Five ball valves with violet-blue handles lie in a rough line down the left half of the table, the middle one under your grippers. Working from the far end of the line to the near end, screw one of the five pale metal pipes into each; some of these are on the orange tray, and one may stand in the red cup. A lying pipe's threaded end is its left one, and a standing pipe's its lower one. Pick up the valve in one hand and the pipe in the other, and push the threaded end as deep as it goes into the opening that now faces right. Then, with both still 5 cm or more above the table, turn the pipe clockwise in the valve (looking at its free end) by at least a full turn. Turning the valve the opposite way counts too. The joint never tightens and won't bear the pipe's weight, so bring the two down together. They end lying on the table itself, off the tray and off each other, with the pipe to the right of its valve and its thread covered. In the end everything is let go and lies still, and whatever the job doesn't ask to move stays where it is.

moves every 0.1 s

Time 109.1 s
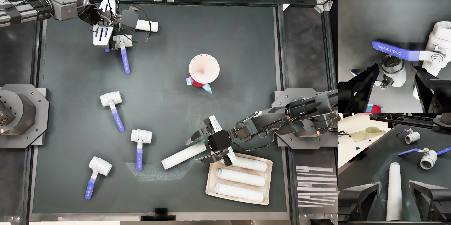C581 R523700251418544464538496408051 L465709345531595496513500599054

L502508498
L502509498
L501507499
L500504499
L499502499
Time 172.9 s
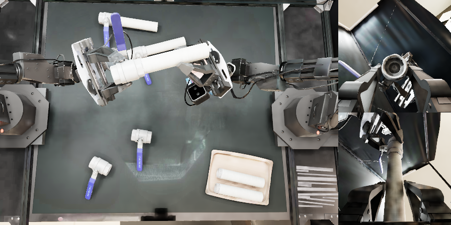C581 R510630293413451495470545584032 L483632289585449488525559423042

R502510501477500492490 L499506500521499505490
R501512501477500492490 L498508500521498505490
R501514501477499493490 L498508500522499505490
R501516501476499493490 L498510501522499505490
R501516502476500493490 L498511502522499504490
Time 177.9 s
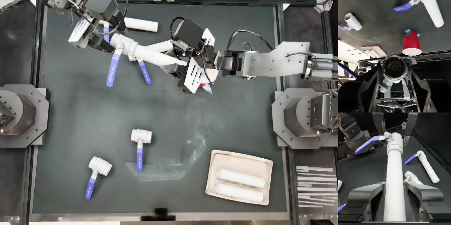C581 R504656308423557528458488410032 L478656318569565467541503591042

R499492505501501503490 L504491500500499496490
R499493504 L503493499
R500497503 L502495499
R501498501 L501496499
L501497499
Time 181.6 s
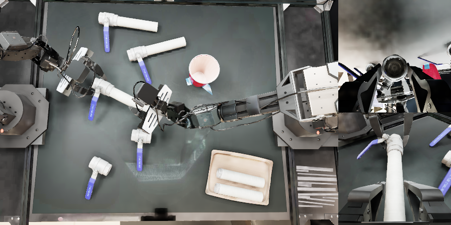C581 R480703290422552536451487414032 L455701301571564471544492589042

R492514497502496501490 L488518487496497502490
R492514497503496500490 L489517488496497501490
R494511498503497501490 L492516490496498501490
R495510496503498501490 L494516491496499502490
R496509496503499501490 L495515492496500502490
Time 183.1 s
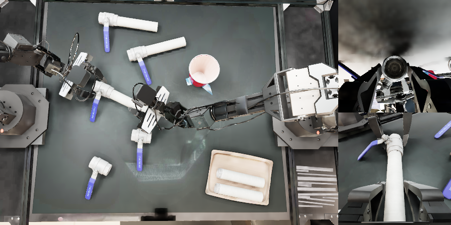C581 R478712290422552534453485413032 L453709301572564474541491591042

R497502494503498500490 L495505489495501501490
R497502493503497500490 L495504489495501501490
R497502494503498500490 L495504489495501501490
R498502494503497500490 L495504489495501501490
R498502494503498500490 L495504489495501501490
R497501494504498501490 L495504489495501501490
R498502493504497500490 L495504489495501501490
R498502494504498500490 L495504489495501501490
R497501494503497500490 L495504489496501502490
R499501496502498500490 L497504493497500501490
R501503497501499500490 L498504496499501500490
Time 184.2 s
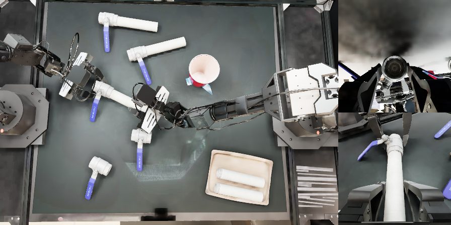C581 R478712291422552534452485413032 L453709302572564474541490591042

R502502498 L499504498
R502502499501500500490 L499504498499500500490
R503502498 L499504498
R503502497 L499504497
R502501497 L498504496498501500514
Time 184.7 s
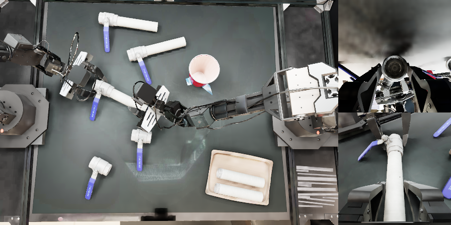C581 R478712291422552534451483414032 L454709302573564476540489591043

R503502497503499499490 L498504496498501500513
R502502497503498499490 L498504496498501501511
R502501496503498500490 L495506491497501502500
R501501496 L494505492497502502500
R502501497 L495505493498501502500
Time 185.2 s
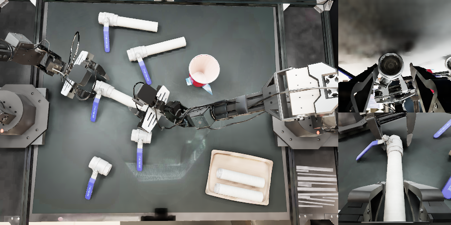C581 R478712291422552534452485413032 L454709303574563476540488591054

R501501497 L495504494
R500501498 L494503496
R499501499 L492502498
R497501500 L492502499
R497502501 L492501501
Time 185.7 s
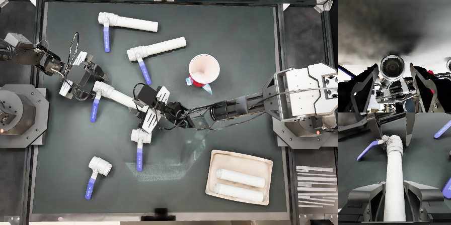C581 R478712291421551534453486413032 L453710302573564475541489591054

R496501501 L494501500
R496501501 L496500500
R497501500 L497500498
R497501501 L497500498
R497501501 L498500499
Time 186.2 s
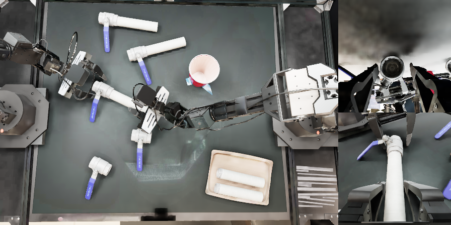C581 R478712290421551534453486413032 L452710303573564474541490591054

R499502501 L498500499
hold
hold
hold
R500501502
R500501502
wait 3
R501500501500500499521
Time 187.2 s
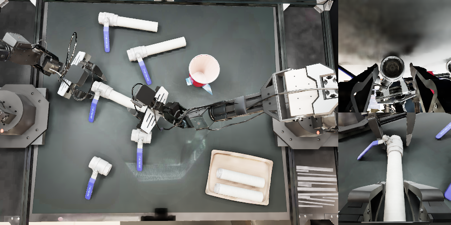C581 R477712290421551534453485413032 L452710302573564475541490591054

R500500502500501500521
R501500501500501500517
hold
R500498501
hold
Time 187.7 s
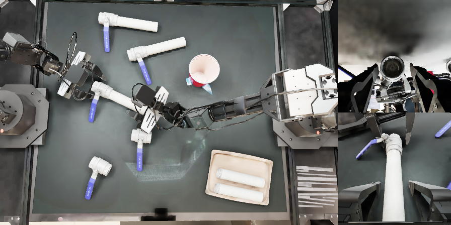C581 R478713290422552534452486413051 L452710302573564475541490591054

hold
R499490500 L497500500
R498482499500499501500 L493499499499500500500
R497471496 L489491503
R497462495499499503500 L487484507
R502460493 L485473510
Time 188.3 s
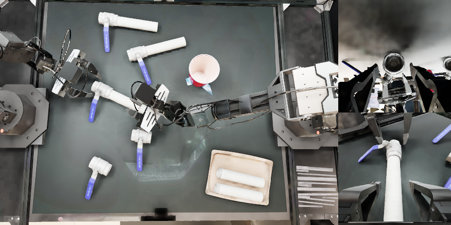C581 R478708291422553535452487413051 L448707303573564474541491591054

R506459491499499501500 L483465511501501500500
R513453489 L484453510
R519449486 L486444509
R529451478497500501492 L489447501502500500500
R537455472496500500492 L491453495502498500500
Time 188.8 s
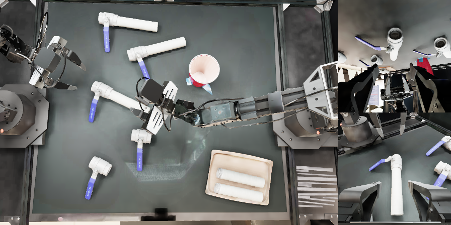C581 R485687287422553535453487413047 L441686304573564474539492592054

R538470468497499499495 L498468493501498499500
R536481468497498498500 L503479494501498498500
R529491474498498498500 L506488496
R529495474 L510493494500499498500
R532498473499499498500 L513497492499498497500
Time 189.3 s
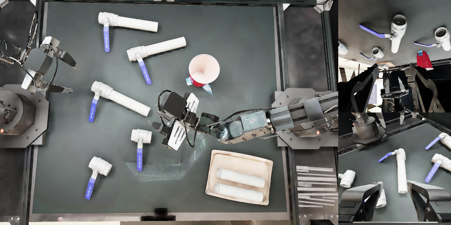C581 R497679277423555533453486413044 L441679301574563476537491592054

R524499479 L511499494499499497500
R524501479 L513502494498499497500
R527504478499498499500 L515505492497498496500
R531504474 L517507490497498496500
R531504473 L517509490497498496500
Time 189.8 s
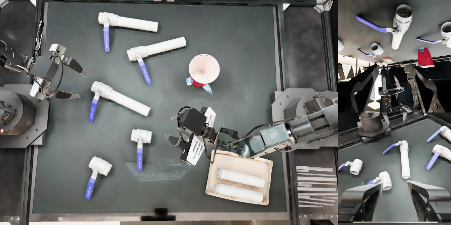C581 R509679266423556531454486412044 L446681296578558477534491594054

R531506476 L517510490498498497500
R530507477500498500500 L517510490498497497500
R530507479 L516511490498498498500
R529507479500497500500 L514510490497498498500
R528507480 L513509491497498498500
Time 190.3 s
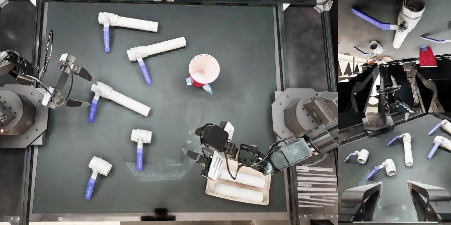C581 R521680257422555530455485412044 L452685292581554478531492595054

R528508481499497500500 L513509491498497498500
R528508482 L513508491498497499500
R528509483 L512508490498498499500
R528509484500498499500 L512507490498498499500
R528509484500497499500 L511507490498498499500
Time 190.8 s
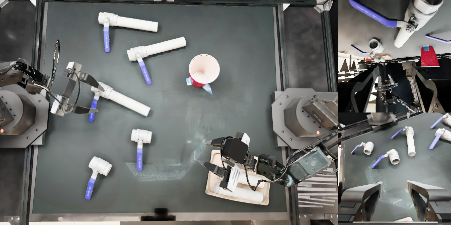C581 R531682250421555528457483411044 L456687288584551480528493596054

R527510486500497499500 L511506490498498499500
R527510487 L510506490497498500500
R527511488500498500500 L510506489497498500500
R526510488499497500500 L510506489
R525511489 L509506489498498500500
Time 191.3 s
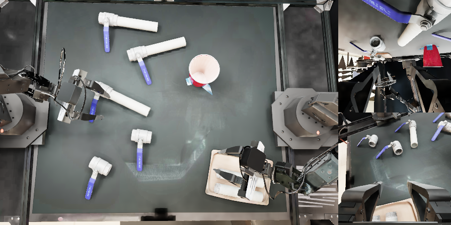C581 R542684243420555524460481410044 L460689283586548481525494597054

R525510490500497500500 L509506489
R525511491 L509506489498498500500
R525510491500497500500 L508507489498498501500
R524510492 L507507489498498501500
R523510492500497500500 L507506488498498501500
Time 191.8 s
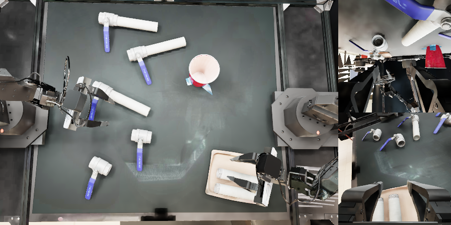C581 R551687239419555520463478410044 L463690279587547482522496597054

R523510493 L507507488498498502500
R523511493501497501500 L508506488
R523511494501497501500 L508505488499498501500
R523512494501497500500 L509503488
R522512495502497500500 L510502487499498500500
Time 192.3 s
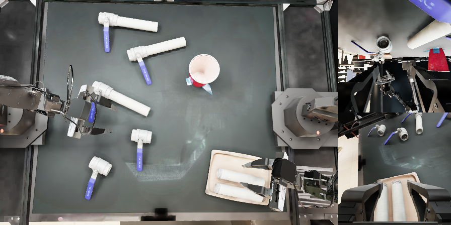C581 R561689234417554515467474409044 L465693274586548484519498598054

R523512496502497500500 L511501488499498500500
R523512496502497500500 L512500487499498500500
R522512497502497501500 L513499487499498500500
R522511498502497501500 L512498486499498500500
R522511499502497501500 L512498486499498499500
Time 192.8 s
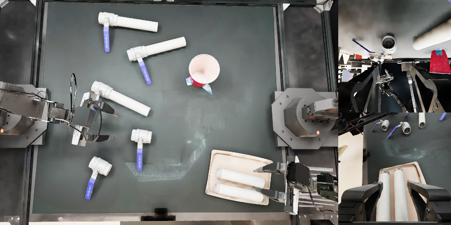C581 R570691231416553511470472409044 L468694270587548487515499599054

R520510500502497500500 L511498487500498499500
R517510501502498501500 L510498487
R508513503503499501500 L512503490
R501516505503499501500 L514507493
R497517506503499500500 L514508495
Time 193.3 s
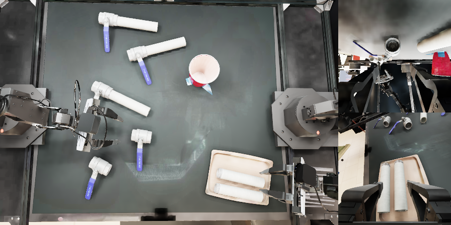C581 R575694229415553508473470409044 L470696267587549489513499599054

R496516505503499500500 L512507495
R496513506503500500500 L511505495
R496511507504500501500 L509502495
R497511507504500501500 L509502495
R497512507503500500500 L510503495
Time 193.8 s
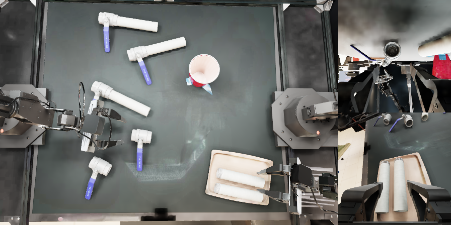C581 R575697228415552508473470408044 L472700266587549490512499599054

R496512506 L510504495
R496510507503500500500 L509502495
R497508507503500501500 L508499496
R498506507503500501500 L507498496
R499506508503500500500 L506498496
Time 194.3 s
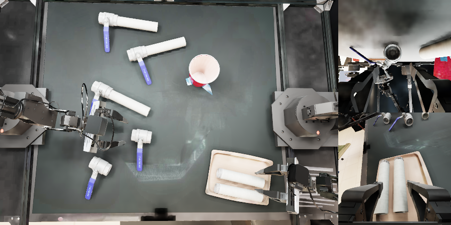C581 R574699228415552508473470408044 L473701266587549489513499599054

R499506507503500500500 L506498496
R499506507503500500500 L506498497
R499504505 L504498497
R499502504 L502499498
L502499499
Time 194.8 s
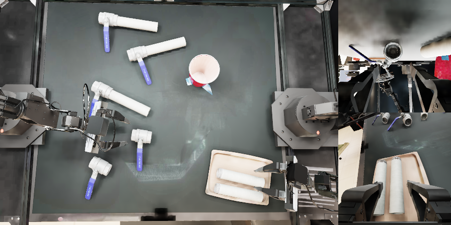C581 R574700230415552509473472408044 L475700265587548489513499599054

hold
hold
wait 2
R496510500 L507508498
R493517500 L513514497
R493518500 L514515497
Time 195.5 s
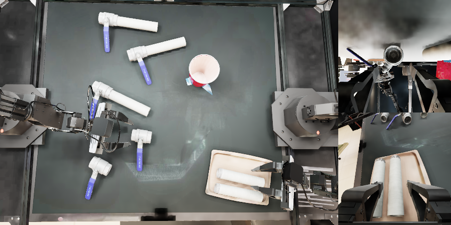C581 R572704230415552509473472408044 L478704265587548489513499599054

R494516500 L513513498
R495513500 L511511498
R496512500 L509509499
R496509500 L508506500
R497506500 L505504500
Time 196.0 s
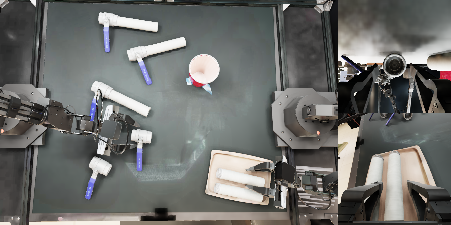C581 R570709230415552509473472408044 L482708264587548488514499599054

R497505501 L504503501
R497506501 L504504501
R496507501 L506503501
R496506500 L506503501
R498504501 L504502501
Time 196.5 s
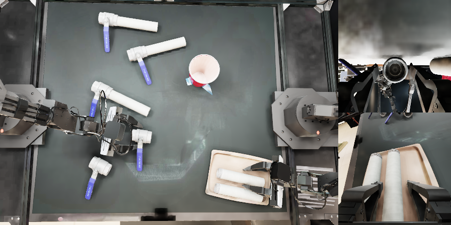C581 R568712230415552509473472408044 L484710263587548488514499599054

R499501500 L502500502
L501499502
L500499502
L500499502
L500499502
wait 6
R500500500500501500460 L500499501499500500460
R501500500500501500460 L500499501499500500460
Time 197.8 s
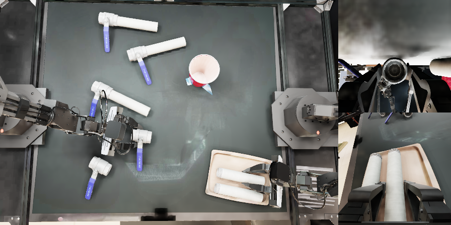C581 R568712230415552509473472408032 L484710263587548488514499599042

R501500501501501500469 L500499501500500500460
R500500500500501500469 L499500501500500500460
R500500499500500500469 L500499500500500500460
R500497497 L500497501
R500495497499501501490 L500495501
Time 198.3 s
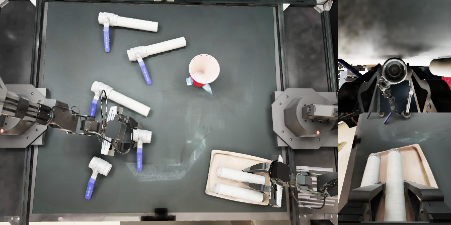C581 R568712231415552510473473408032 L484710263587548488514499599042

R500489497 L500489500
R500483496 L499484499
R500473496499498501490 L500474498
R499467496 L500469498
R499475495 L500477498
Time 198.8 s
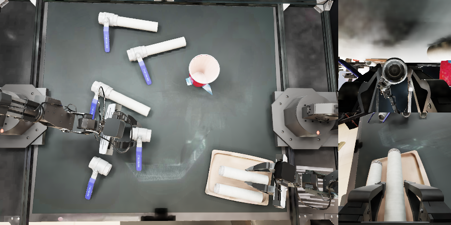C581 R569704232416553511472475407032 L484702264586549489513500599042

R499487496 L500488498
R499493495 L501495497
R499494494 L501496497
R499494494 L502496497
R499495494 L502496497
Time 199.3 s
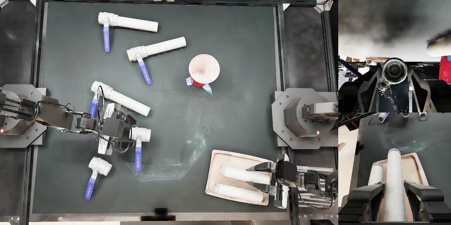C581 R569703232416552511472474408032 L484701264586549489513500599042

R499496495 L501497498
R500497495 L501497498
R500498497 L501497498
R500499498 L501499498
hold
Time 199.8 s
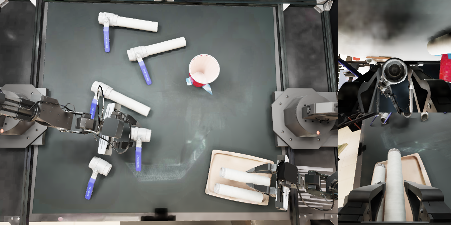C581 R568702231415552510473473408032 L484700264587548488514500599042

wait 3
R495498505504500501490 L500497499497498499490
R489495509508499502490 L500494498493497498490
R480491518514499504490 L499489496487495496490
R474488525518500505490 L497486495483494496490
R472485529521500506490 L494485494481494496490
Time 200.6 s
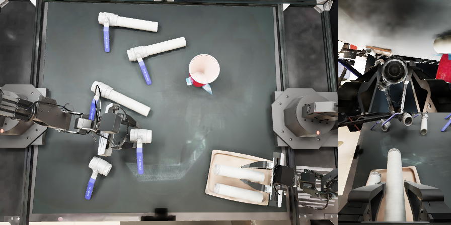C581 R562698235412545516477490403032 L484696263590541487507516598042

R472485530522500506490 L493485494481495496490
R473484531522500506490 L493485494481496495490
R474485532522501505490 L493486494481496495490
R476485534523501504490 L492486494481496496490
R477485535523501504490 L492486495480496497490
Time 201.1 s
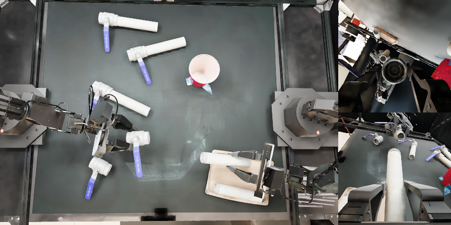C581 R552691244409532526479517404032 L483690261594530483502543590042

R478484534523501504490 L492485495480497496490
R479484533523501504490 L492485497481497496490
R480484532524500504490 L492485498481497496490
R481483531524500504490 L492484498480497496490
R481483530524500503490 L492485499480497496490
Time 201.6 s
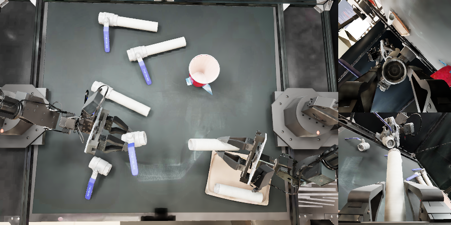C581 R541681255407514533478551417032 L480682260597516481502572569042

R482484529524501503490 L493485500481497496490
R483483527524501503490 L493485501481497497490
R484483526524501504490 L493485502480497497490
R486482525523500504490 L493486503480497496490
R487482524523500503490 L493486504481497496490
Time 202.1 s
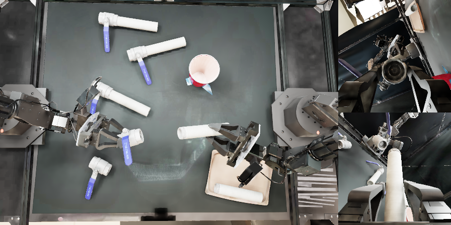C581 R533671264406495534474575439032 L478674261598502482505590543042

R487483522523501503490 L493486505481498496490
R488483521523501503490 L494487506481498497490
R489483519523501503490 L494487507481497497490
R490484519523501503490 L494487508481497496490
R491484517523501503490 L494487508481498496490
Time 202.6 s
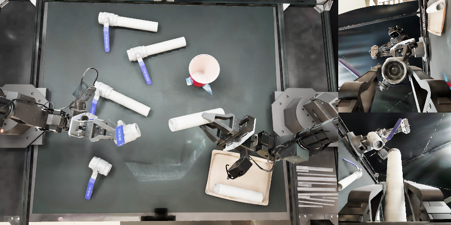C581 R527662269407478530468590469032 L477667263599490487512599512042

R492485517523501503490 L495488509481498496490
R493485515523501503490 L495488510480498497490
R494485515522502503490 L495488509480498497490
R495486514522502503490 L494489509481498496490
R495486513522502503490 L494489509481499496490
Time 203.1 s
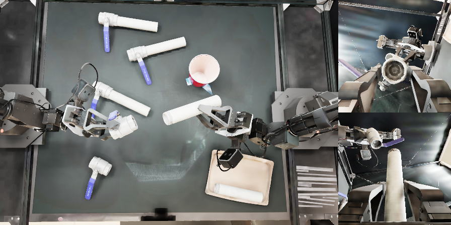C581 R524654274409463520463593503032 L476661266598479495520596480042

R495486513522502503490 L495490511481499496490
R495486512521502503490 L495490512481499497490
R495486511521502504490 L495490512480499496490
R495485511521502504490 L495490512480499496490
R495485511521502504490 L495490512481499496490
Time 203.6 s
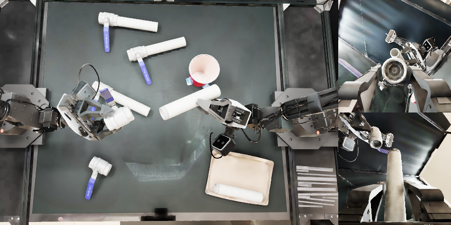C581 R521648277412453506458584535032 L474655270596471505528582451042

R495486511521502505490 L496489513481499495490
R496484510521502506490 L496489513480500495490
R496484510521502506490 L497488513480500495490
R496486511521502505490 L499488513480499495490
R496487511521502505490 L500488513480499494490
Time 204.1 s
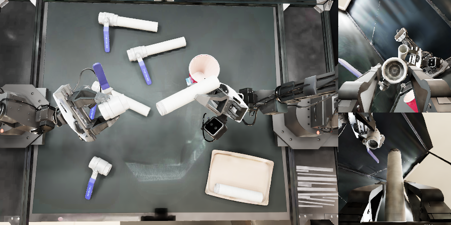C581 R520643279415447491453566559032 L473650274593467515534563430042

R497486512521502506490 L501488513480499494490
R497487512521502506490 L501488513481499493490
R497486513521502506490 L502488513481499493490
R497488513521503506490 L503489512481500494490
R497488514521503506490 L504488512481500494490
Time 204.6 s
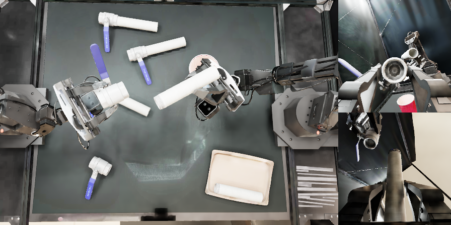C581 R519639282420446473449538577032 L473645279589463527540535415042

R497488515521503506490 L505490511480500494490
R497489517521503506490 L507491510480500494490
R497489518521503506490 L507491509481500494490
R498490520522504506490 L508490509481500494490
R498491522522504506490 L509490508480501494490
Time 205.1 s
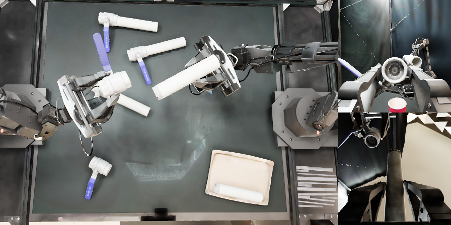C581 R518636287425451456447505585032 L475640283585465540544504410042

R498492524521504505490 L510490507480501493490
R497493525521505505490 L510490506480501493490
R498495526520505504490 L510491505482502494490
R498496524517505503490 L509493503484502495490
R498497522514505503490 L508494502487502495490
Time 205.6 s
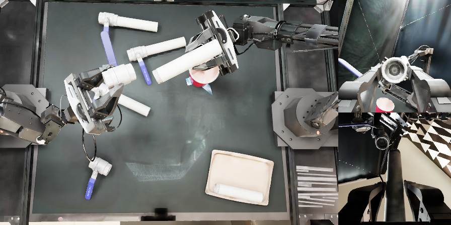C581 R518635296426464442450472582032 L478635286581470550543472414042

R494497516508504502490 L507496500492502496490
R491497511502503502490 L507496499497501498490
R489496508500503502490 L507497499
R490496506499503502490 L507499499500501499490
R490495505499503502490 L507499499
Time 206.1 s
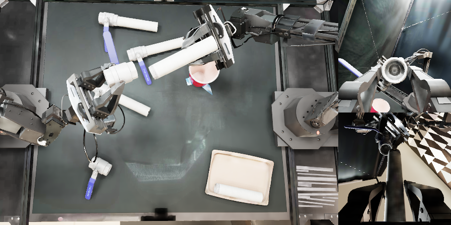C581 R516636298426468441450466580032 L479633286581470551541467415042

R489495505498503502490 L508499499501500499490
R491494505498503502490 L507500500
R494494505498503502490 L506501501
R496494506498503502490 L505501501
R496494507498503502490 L505501500
R496494507498503502490 L505501500
